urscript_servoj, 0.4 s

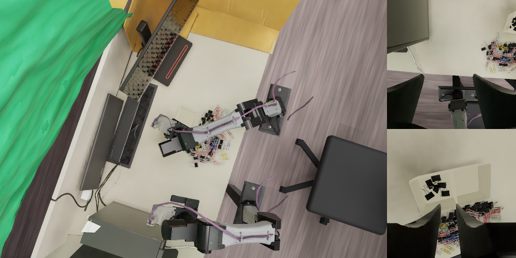R joints 37 124 106 -64 28 50, 375 -16 87, 37 -30 -88, -29 -94 20, 26. L joints 11 87 110 -86 4 9, 282 279 310, 45 1 -89, 2 -100 0, 87. Camera 308 46 1461, 1 -6 -100, -96 -27 0
servoj([0.6421, 2.1692, 1.8455, -1.1156, 0.4847, 0.8711]) # right
rq_move(177) # right
servoj([0.1975, 1.5153, 1.9227, -1.5093, 0.0770, 0.1557]) # left
rq_move(0) # left

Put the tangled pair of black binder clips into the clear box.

servoj([0.6424, 2.0929, 1.8542, -1.1353, 0.4812, 0.8528]) # right
rq_move(1) # right
